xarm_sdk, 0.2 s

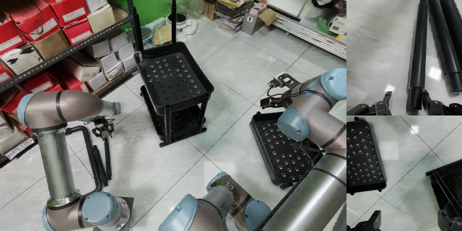R 375 -359 599, 45 1 -89, -2 100 0, 88. L 476 495 39, -39 -19 -90, -45 89 0, 49. Camera -97 14 1209, 55 3 -83, 6 -100 0
right.set_servo_cartesian([375.2, -359.4, 599.0, 179.7, 26.6, -179.2])
right.set_gripper_position(850)
left.set_servo_cartesian([475.7, 495.4, 38.8, 179.8, -25.7, -153.4])
left.set_gripper_position(479)

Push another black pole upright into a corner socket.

left.set_servo_cartesian([428.4, 486.6, 66.1, 179.9, -25.6, -157.8])
